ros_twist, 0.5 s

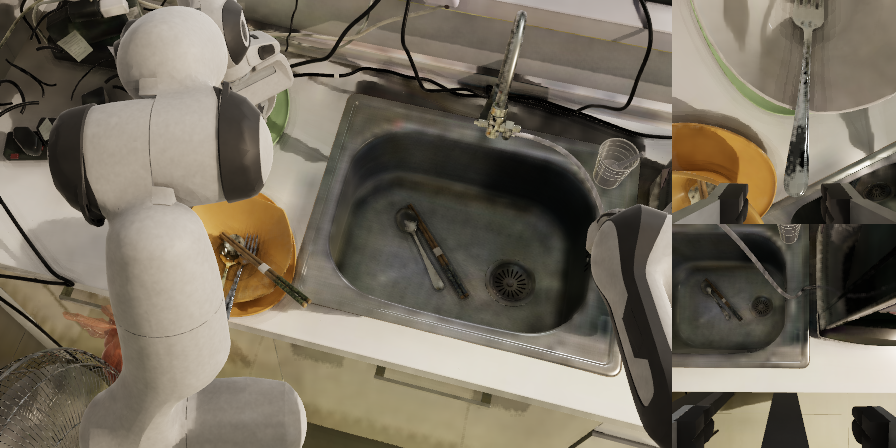R 330 -249 539, 7 1 -100, -1 -100 -2, 78. L 542 380 334, -30 -28 -91, 76 -65 -6, 40. Camera -144 44 1415, 44 11 -89, 25 -97 0

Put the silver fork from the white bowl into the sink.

right_twist: {linear: {x: 0.000, y: 0.000, z: 0.000}, angular: {x: 0.00, y: 0.00, z: 0.00}}
right_gripper: {position: 0.078}
left_twist: {linear: {x: 0.003, y: 0.006, z: -0.005}, angular: {x: -0.01, y: 0.01, z: 0.01}}
left_gripper: {position: 0.043}
